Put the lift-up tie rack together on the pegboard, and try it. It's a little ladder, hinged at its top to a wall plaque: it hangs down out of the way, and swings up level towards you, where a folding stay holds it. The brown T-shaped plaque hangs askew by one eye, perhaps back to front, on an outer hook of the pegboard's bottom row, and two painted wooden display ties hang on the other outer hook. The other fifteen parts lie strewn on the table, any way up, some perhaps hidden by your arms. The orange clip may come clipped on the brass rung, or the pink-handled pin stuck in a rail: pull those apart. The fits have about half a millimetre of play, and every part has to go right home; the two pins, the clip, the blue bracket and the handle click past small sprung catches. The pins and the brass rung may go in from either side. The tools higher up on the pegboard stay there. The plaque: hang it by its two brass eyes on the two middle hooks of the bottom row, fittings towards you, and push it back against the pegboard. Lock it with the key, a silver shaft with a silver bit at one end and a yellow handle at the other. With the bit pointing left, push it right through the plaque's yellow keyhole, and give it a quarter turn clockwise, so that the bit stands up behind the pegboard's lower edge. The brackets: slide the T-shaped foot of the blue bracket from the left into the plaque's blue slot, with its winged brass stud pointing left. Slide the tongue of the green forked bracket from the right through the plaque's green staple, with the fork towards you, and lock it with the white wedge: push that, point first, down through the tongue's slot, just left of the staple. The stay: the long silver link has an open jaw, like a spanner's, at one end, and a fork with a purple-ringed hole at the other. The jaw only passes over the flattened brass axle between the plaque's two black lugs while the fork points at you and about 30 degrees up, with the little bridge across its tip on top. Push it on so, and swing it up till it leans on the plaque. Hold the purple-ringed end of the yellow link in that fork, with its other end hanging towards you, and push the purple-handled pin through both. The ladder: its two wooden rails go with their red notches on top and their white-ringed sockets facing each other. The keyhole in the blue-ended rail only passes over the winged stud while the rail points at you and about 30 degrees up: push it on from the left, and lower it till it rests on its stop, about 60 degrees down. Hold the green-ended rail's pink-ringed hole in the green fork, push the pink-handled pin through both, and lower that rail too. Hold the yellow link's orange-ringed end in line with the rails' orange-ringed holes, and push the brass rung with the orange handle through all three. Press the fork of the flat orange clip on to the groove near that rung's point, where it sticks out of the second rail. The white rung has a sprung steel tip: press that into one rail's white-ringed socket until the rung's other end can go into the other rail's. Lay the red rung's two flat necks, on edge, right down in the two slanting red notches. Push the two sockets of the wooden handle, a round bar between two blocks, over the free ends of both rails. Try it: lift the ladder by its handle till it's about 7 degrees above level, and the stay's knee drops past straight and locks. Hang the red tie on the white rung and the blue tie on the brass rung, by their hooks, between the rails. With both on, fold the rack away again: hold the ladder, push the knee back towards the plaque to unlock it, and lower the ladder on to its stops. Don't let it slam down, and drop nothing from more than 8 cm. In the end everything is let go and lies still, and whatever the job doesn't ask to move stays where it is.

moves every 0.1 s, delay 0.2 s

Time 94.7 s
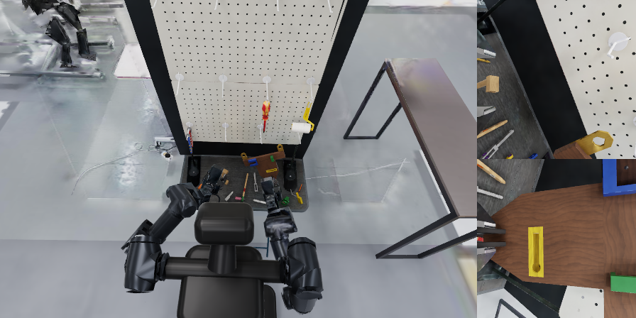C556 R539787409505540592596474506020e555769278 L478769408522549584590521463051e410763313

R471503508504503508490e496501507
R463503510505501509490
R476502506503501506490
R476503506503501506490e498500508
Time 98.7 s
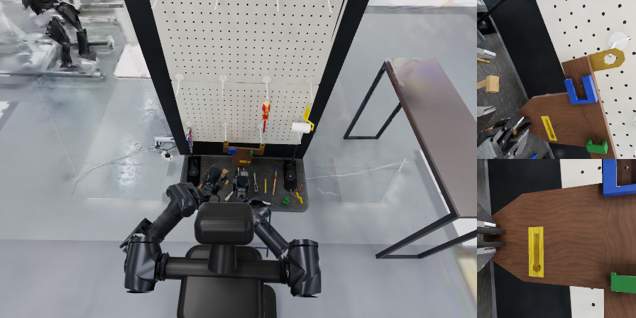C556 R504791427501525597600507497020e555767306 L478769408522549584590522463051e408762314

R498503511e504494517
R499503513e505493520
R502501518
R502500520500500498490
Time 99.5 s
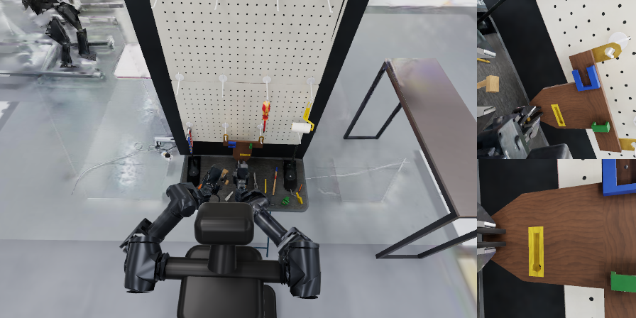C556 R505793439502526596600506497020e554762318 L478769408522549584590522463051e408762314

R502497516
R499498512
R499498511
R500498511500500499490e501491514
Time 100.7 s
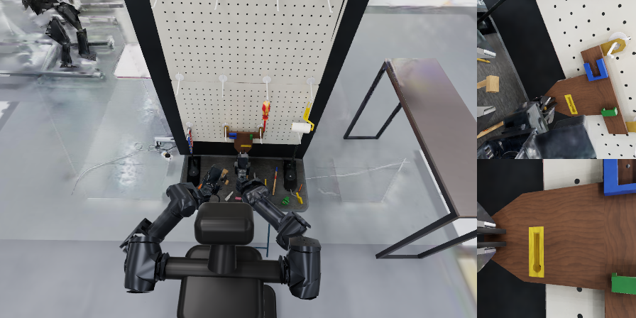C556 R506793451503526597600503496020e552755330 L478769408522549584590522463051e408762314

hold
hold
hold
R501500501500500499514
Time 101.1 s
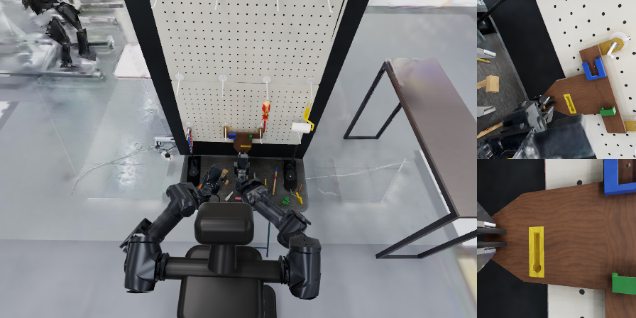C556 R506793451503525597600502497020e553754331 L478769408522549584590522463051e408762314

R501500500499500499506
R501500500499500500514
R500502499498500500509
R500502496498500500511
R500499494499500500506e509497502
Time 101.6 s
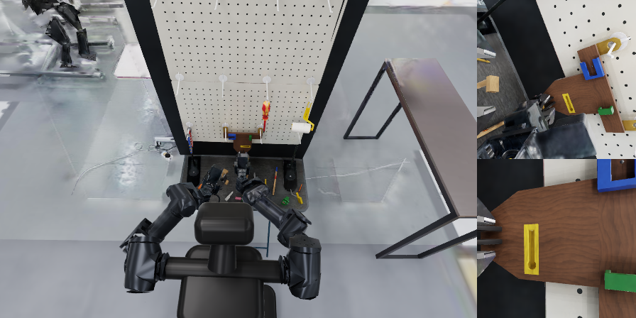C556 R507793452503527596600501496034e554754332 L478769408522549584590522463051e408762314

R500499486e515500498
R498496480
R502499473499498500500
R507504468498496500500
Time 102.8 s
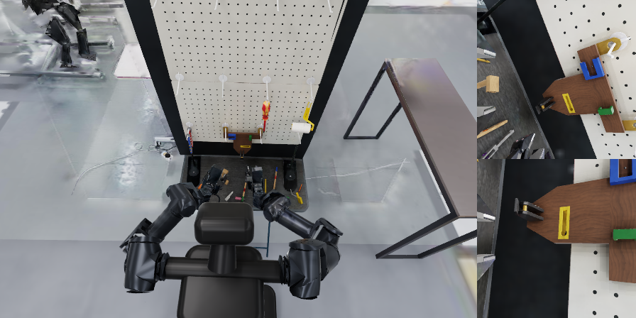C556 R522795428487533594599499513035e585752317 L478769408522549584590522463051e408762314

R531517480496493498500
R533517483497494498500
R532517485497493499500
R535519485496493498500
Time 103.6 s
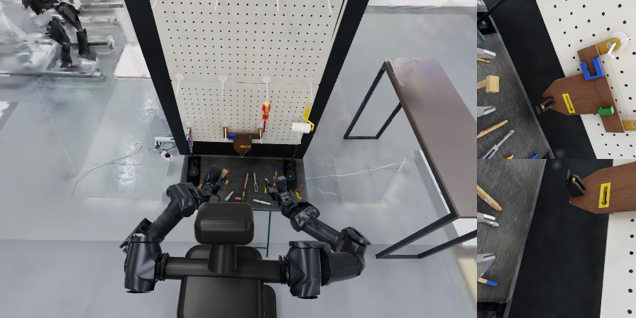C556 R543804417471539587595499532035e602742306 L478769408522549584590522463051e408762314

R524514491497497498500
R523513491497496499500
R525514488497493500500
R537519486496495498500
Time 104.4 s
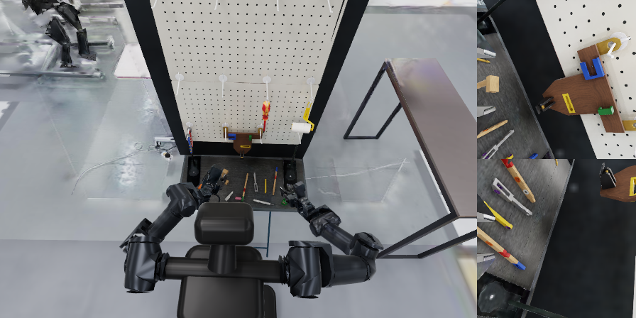C556 R563812411459544580588499547035e608737301 L478769408522549584590522463051e408762314

R522514489497497499500
R522513490497497498500
R525516487497494499500
R533518487497494498500
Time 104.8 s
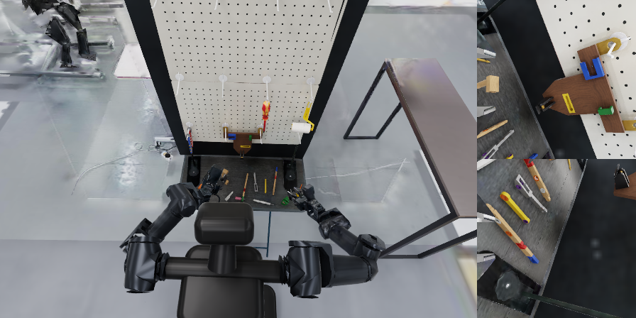C556 R573817407454547575585499553035e608736301 L478769408522549584590522463051e408762314

R522513491497497499500
R516510493498497499500
R515509493498496500500
R517510493498497499500
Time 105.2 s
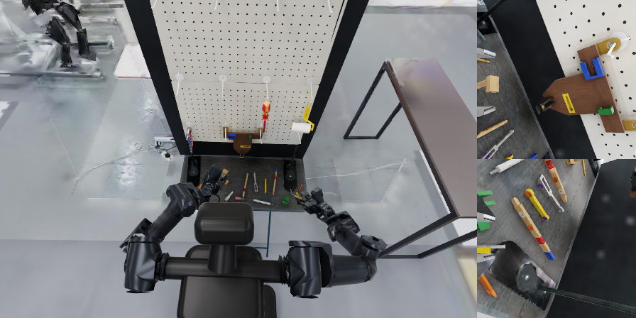C556 R583822403449550570581499559035e607737301 L478769408522549584590522463051e408762314

R513508495498498500500e494508500
R509507495498498500500e494508500
R508507495
R507507494499499500500
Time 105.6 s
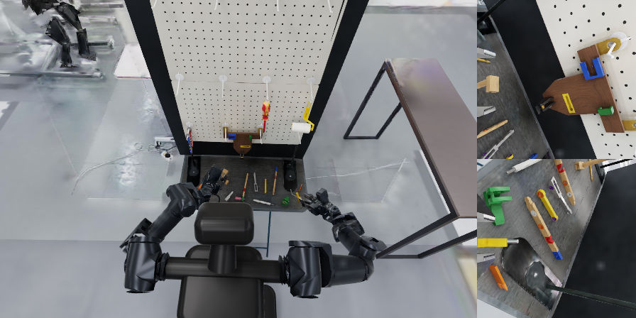C556 R589824402447552567579500562035e606739302 L478769408522549584590522463051e408762314

R506507494499498500500
R506506496
R505504497499499500500
R504504497
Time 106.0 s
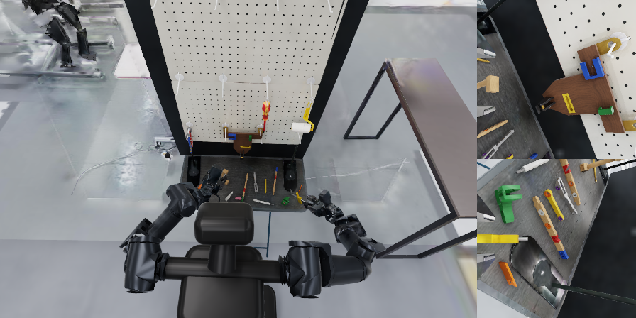C556 R592826400446552566577500563035e605741303 L478769408522549584590522463051e408762314

R502503498
R499502499
R498501499
R499502499
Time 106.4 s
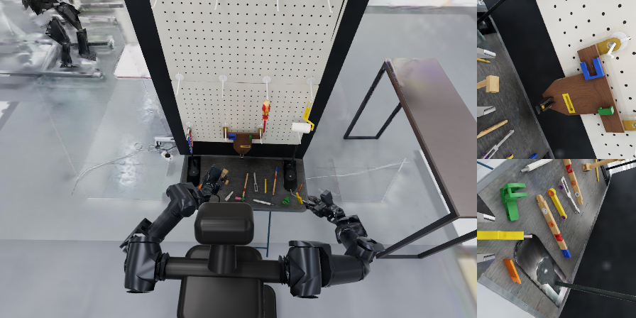C556 R593826399446553566577500564035e604741303 L478769408522549584590522463051e408762314

R499502498
R499502498
R498502498
R498502498
R499502498
R499502498
R499502498
R499502498
R499502498
R496506500
R494510502499499500500
R491512506
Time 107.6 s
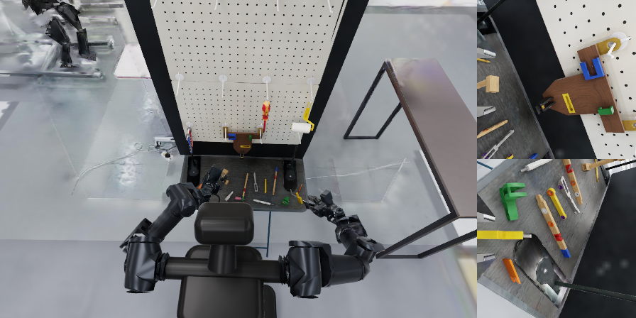C556 R593827399446553565577500564035e603742304 L478769408522549584590522463051e408762314

R491513508
R491512507
R492510505499500500500
R494507505
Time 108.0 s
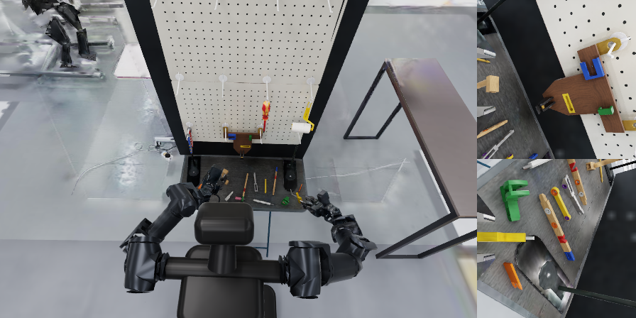C556 R590832402445553565577500564035e598746308 L478769408522549584590522463051e408762314

R495506504
R495506504
R495506504
R496504503
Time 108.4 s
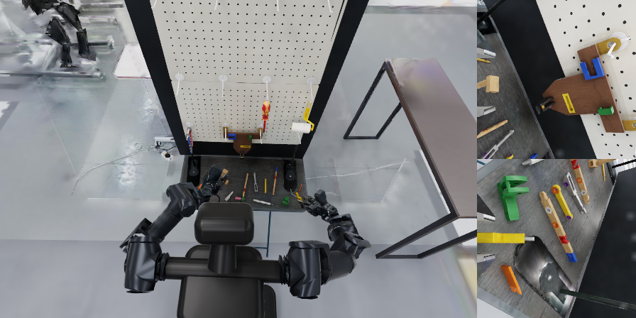C556 R588834404446554565577501564035e594748311 L478769408522549584590522463051e408762314

R496503502
R497503502
R497502501
R498501501
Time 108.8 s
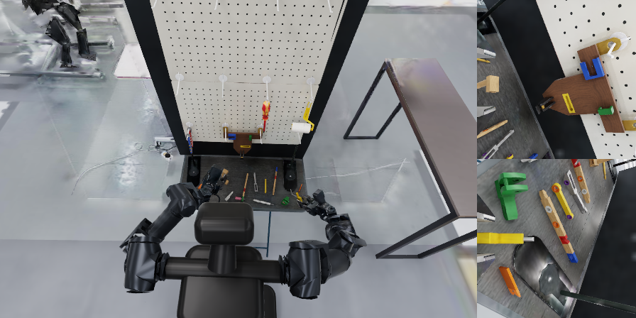C556 R587836405445554564577501564035e591749313 L478769408522549584590522463051e408762314

R499501500499499500466
R500501500499499500466
R500501500500500500478
R499501499500500500489
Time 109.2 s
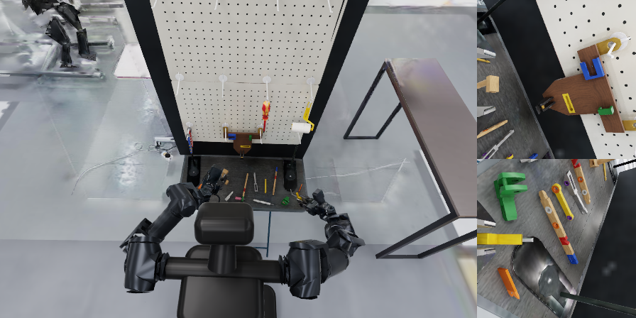C556 R587836405445554564576501565012e590750314 L478769408522549584590522463051e408762314

R499501499500500500489
R499501499500500500489
R500502499
R500502498
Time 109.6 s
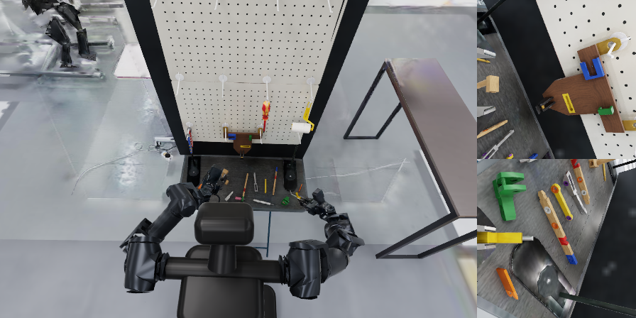C556 R587836405445553564576501565012e590750315 L478769408522549584590522463051e408762314

R500501499
hold
hold
hold
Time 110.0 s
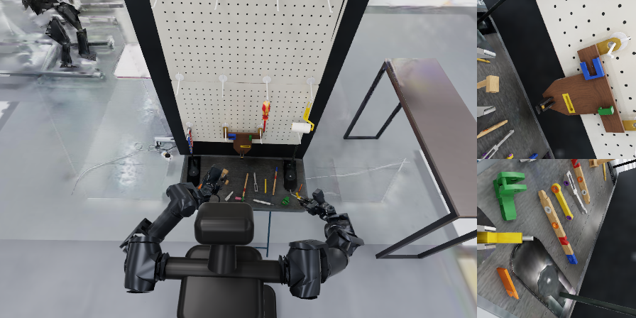C556 R587836405445553564576501565012e590749314 L478769408522549584590522463051e409762315

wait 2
R500497498 L504495502501502501494
R500493498 L507491505501504502494
R500483496 L516482511501507506483
R499476495 L523474515501510509486
R494472496503499496490 L531464519502513509475
R488473499505500493490 L532462522503514510482e509461556
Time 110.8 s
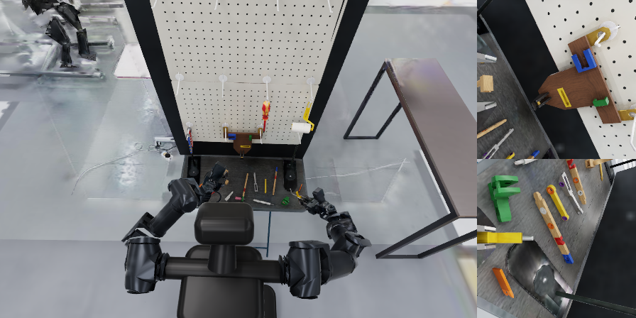C556 R586830405445554564577501564012e598745309 L483764412526551582584529455036e411757325

R479478502506500491490 L529466523503513510479e503455553
R476483504507500489490 L522473525503511511487
R478486504507499492490 L517482519502509508493
R478487505507499492490 L516490522502509508492
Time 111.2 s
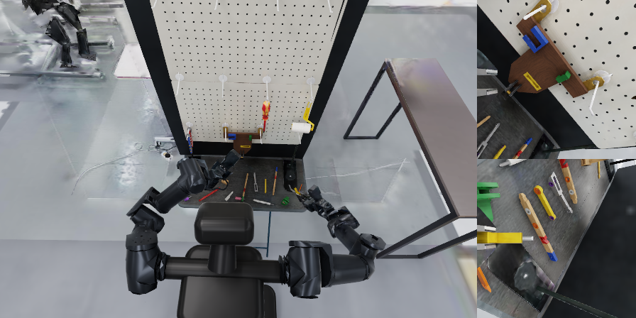C556 R580821407454555570577484562012e607737303 L495752420534553577570540441008e414743343

R477487507508501489490 L517497528502510509494e496455527
R476486507507500491490 L512499527502508508500e497459522
R478485507507499492490 L509503529502508508500
R479485508508500491490 L511507531502509509500
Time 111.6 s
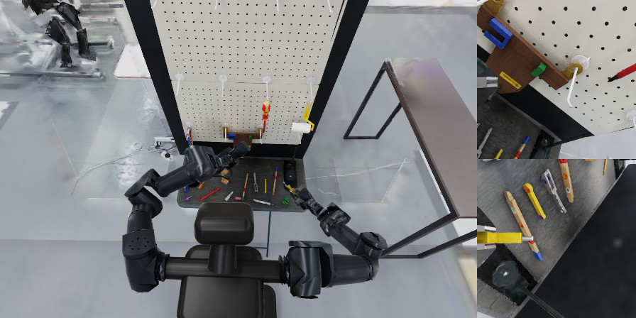C556 R572816409462554575574468560012e609734302 L502749429539555573557548433000e415728353

R476485509508500491490 L510509532502508509500
R473483510508500490490 L512508531501508508500
R469480511510501489490e493510503 L510508533501507507500
R474484508508500493490e493509502 L506504524501505505500
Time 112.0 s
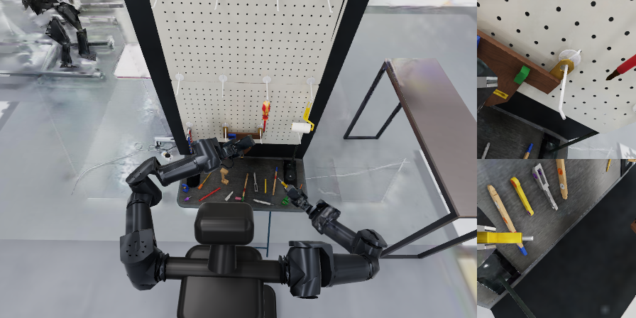C556 R565812412472551581568450554012e609735303 L507753442542559569542555428000e418717359

R473486507507500493490 L503503518500502503500
R474484509509501487490 L503501519
R473484508507499493490 L502501513
R473485508507500493490 L501500509
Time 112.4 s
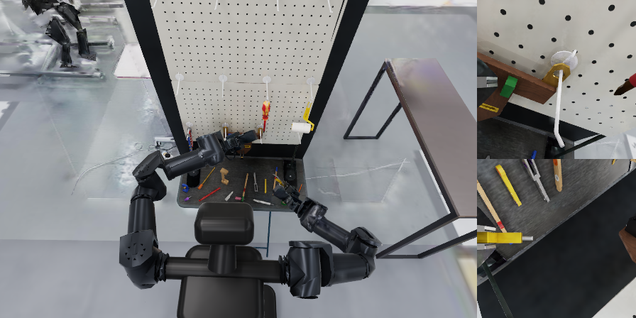C556 R556806416481545588558433546012e606738305 L509754451543560568536557426000e423713361

R475483511510501488490 L502500508
R471484507507499494490 L502500506
R474485507507500493490 L500499505
R474482511510501488490 L499498506
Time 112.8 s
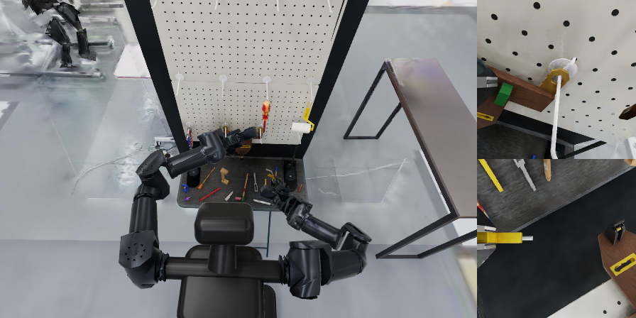C556 R546800419486538591550423540012e601742310 L510754454543561567536556426000e426712361

R472486507507499493490 L498497506
R473486508507499493490e480512510 L497497506
R474482511510501488490e474514514 L497497505
R474488506506500493490 L497496505
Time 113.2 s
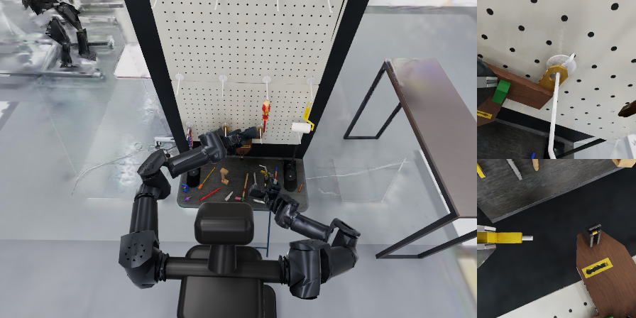C556 R540795423493529596537412529012e594746315 L510755454543561566535556425000e427712362

R474487507507500492490 L497496505
R475483511510501488490 L497496505
R474487507507499493490 L497496505
R476487507507500492490 L497496505
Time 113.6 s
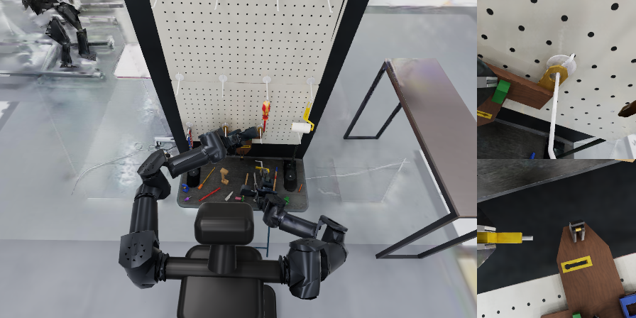C556 R530789426499518598523404518012e585750320 L510755454543561566535556425000e427712362

R478485509509501489490 L497497505
R474486507507499492490 L497497505
R481489508505500493490 L497496505
R485490509505501493490 L497496505
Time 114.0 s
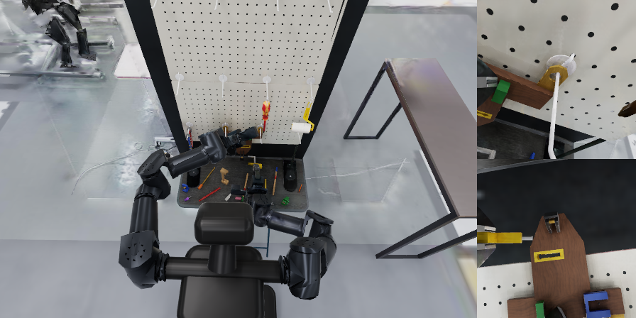C556 R521784429501509600511401509012e576751326 L510755454543561566535556425000e427712362

R484491508505500495490 L497497505
R487493506504499496490 L497496505
R492494507503500497490 L497496505
R495495508 L497497505
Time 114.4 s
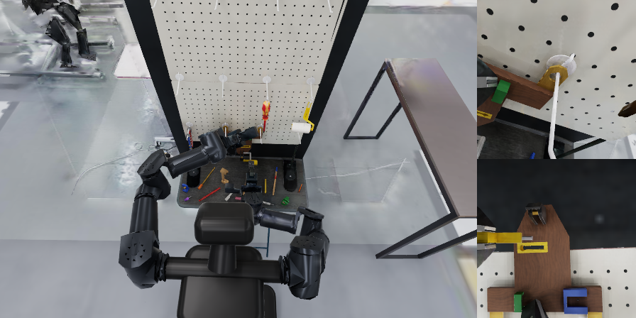C556 R517782432502503600503400503012e570751330 L510755454543561566535556425000e427712362

R496496508 L497496505
R496497508501499499490 L497496505e498494501
R497497505 L497496505e498494501
R498498505 L496496506
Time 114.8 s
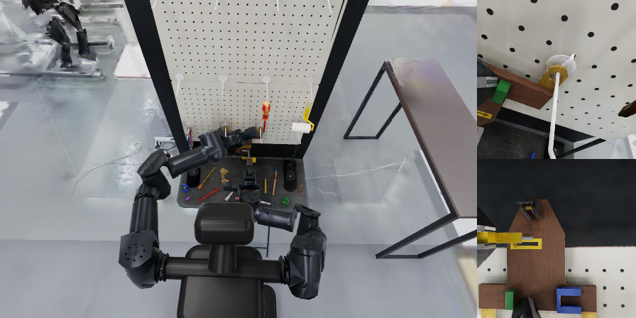C556 R515781435502502600501400502012e568750332 L510755454543561566536556425000e427711362

R498499506 L497496506
R498499504 L497496505
R498498502 L496496505
R499498501 L496496505
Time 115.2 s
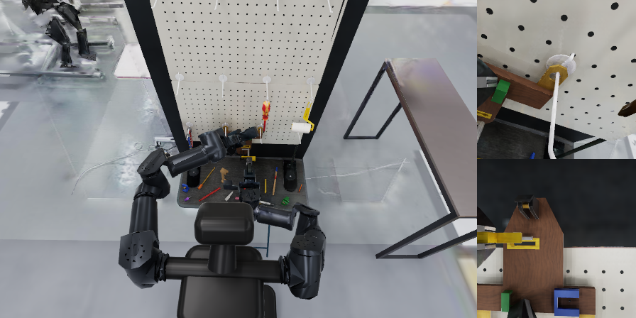C556 R515781436502502600500400502012e567750333 L510755454543561566535556425000e427710362

R499498501 L497496505
L497496505
L496496505
L496496505
L497496505
L497496505
L496496505
L496496505
L497496505
L497496505
R500499501 L496496505
R500498502500501500490 L496496505
R500497502 L497496505
R500497503 L497496505
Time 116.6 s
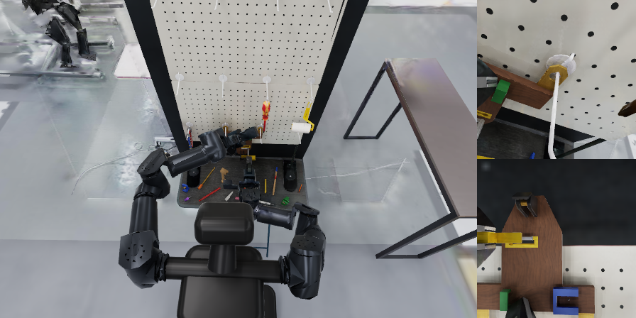C556 R515780437502501600501400501012e567750333 L510755454543561566535556425000e427710362

R501498503 L496496505
R501499502 L496496505
R501500502 L497496505
R501501503 L497496505
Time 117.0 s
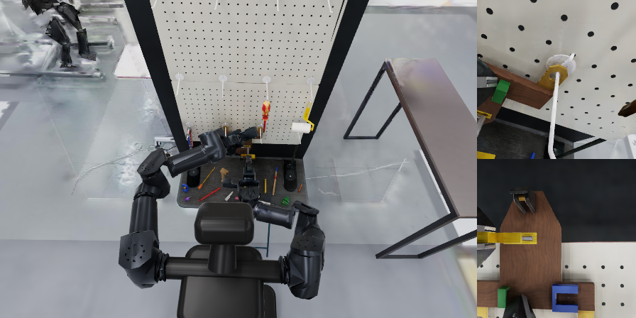C556 R515779438502501600501400501012e566749334 L510755454543561566535556425000e427710362

R501501504 L496496505
R501501505 L496496505
R501500504 L497496506
R501500504 L497496506
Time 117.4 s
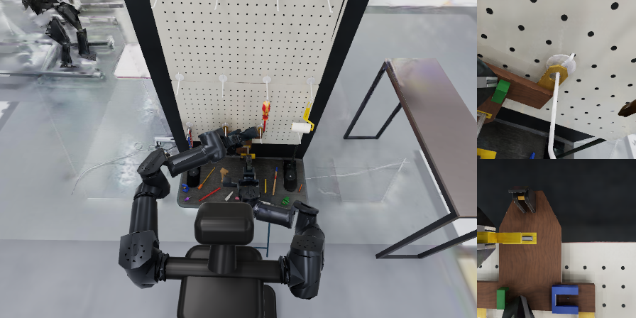C556 R515779439503501600500400501012e566749335 L510755454543561566535556425000e427710362

L496496505
L496496505
L497496505
L497496505
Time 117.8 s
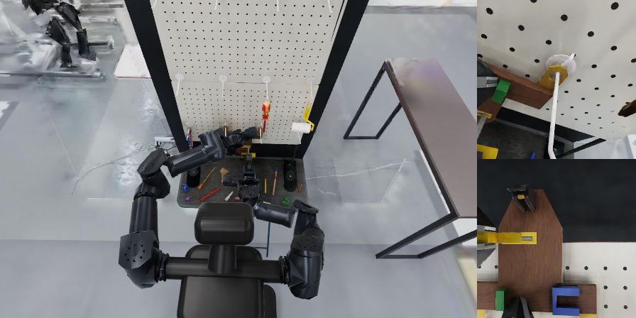C556 R515779440503501600500400501012e565749335 L510755454543561566535556425000e427710362

L496496505
L496496505
L497496505
L497496506
L496496506
L496496505
L497496505
L497496505
L496496505
R500500502 L496496506
R500500504 L497496505
R500500506 L497496505
R500500507 L496496506
R500500508 L496496505
R500500508 L497496505
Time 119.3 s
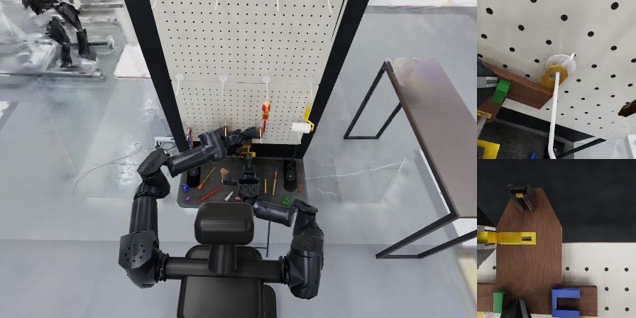C556 R515779442503501600500400501012e564748336 L510755454543561566535556425000e427710362

R500500508 L497496505
R500500508 L496496505
R500500508 L496496506
R500500508 L497496506
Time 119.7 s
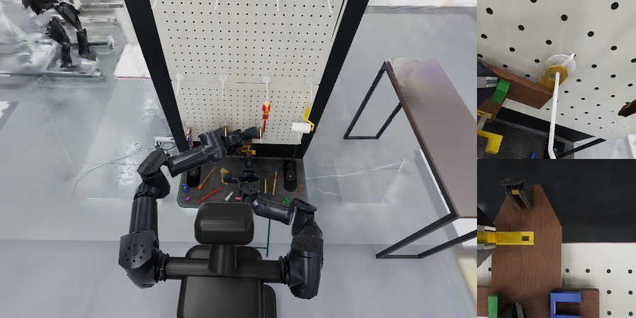C556 R515779445503501600500400501012e563747337 L510755454543561566535556425000e427710362

R500500508 L497496505
R500500508 L496496505
R500500505 L496496505
R500500504 L497496505
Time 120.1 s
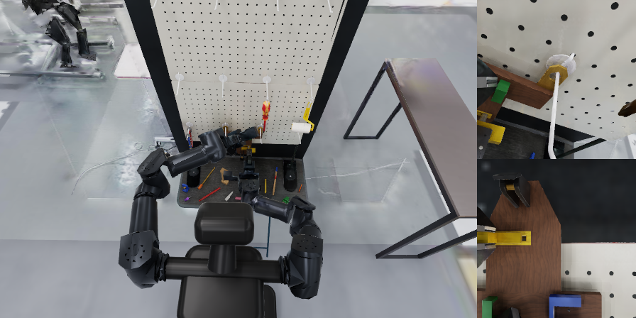C556 R515779449503501600500400501012e561747338 L510755454543561566535556425000e427710362

R500500506 L497496506
R500500505 L496496506
R500500504 L496496505
R500500504 L497496505
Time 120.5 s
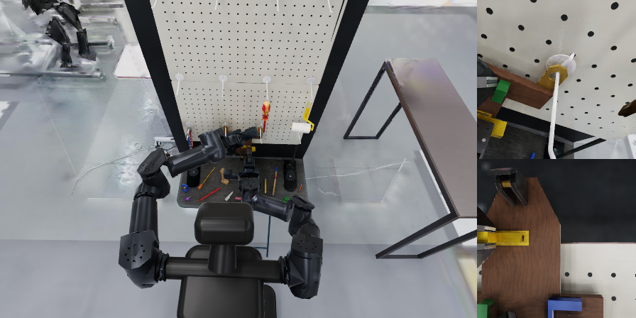C556 R515779451503501600500400501012e560746339 L510755454543561566535556425000e427710362

R500500502 L497496505
L496496506
L496496506
L497496505
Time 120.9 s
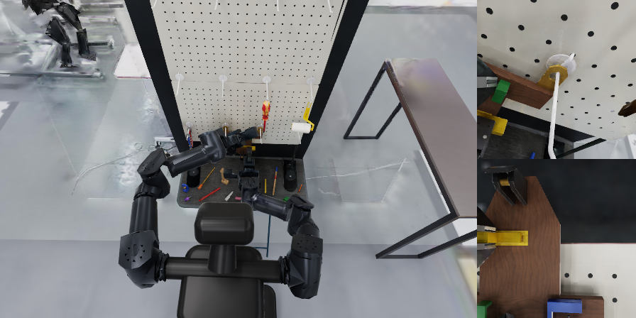C556 R515779451503501600500400501012e560746339 L510755454543561566535556425000e427710362

L497496505
L496496506
L496496506
L497496505
L497496505
L496496506
L496496506
L497496505
L497496505
R500500501500501504490 L496496506
R500500501500501508490 L496496506
R500500501501500513490 L497496505
R500500501501500517490 L497496505
R500500501500500519490 L496496506
R500500501500499519490 L496496506
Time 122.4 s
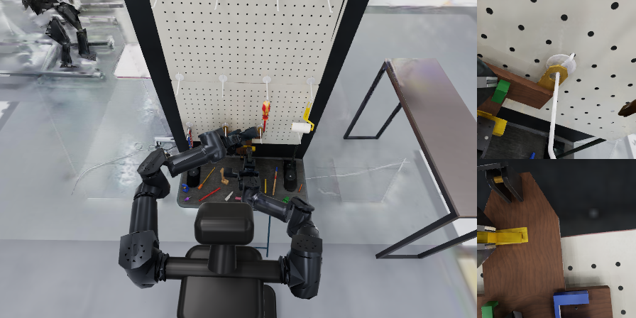C556 R515779451503500600516401500012e560748337 L510755454543561566535556425000e427710362

R500500501501499519490 L497496505
R500500501501500519490 L497496505
R501500501501500518490 L496496506
R501500501500500518490 L496496506
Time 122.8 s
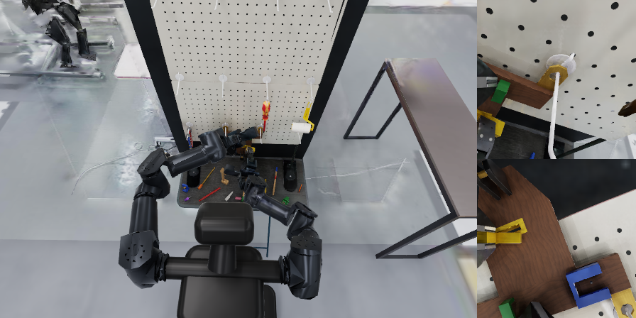C556 R515779451502500600542409499012e561751334 L510755454543561566535556425000e427710362

R501500501500500518490 L497496505
R501500501500501518490 L496496505
R501500501500501518490 L496496506
R500500501501500519490 L497496506
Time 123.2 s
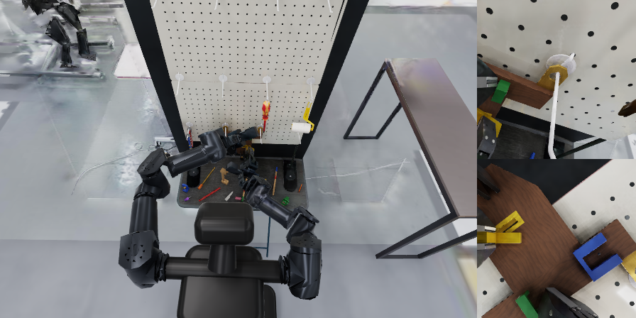C556 R515780451502500600564423498012e561753331 L510755454543561566535556425000e427710362

R501500500501500518490 L497496505
R501500500500501518490 L496496505
R501500501500501518490 L496496506
R501500501501500518490e498501499 L497496506
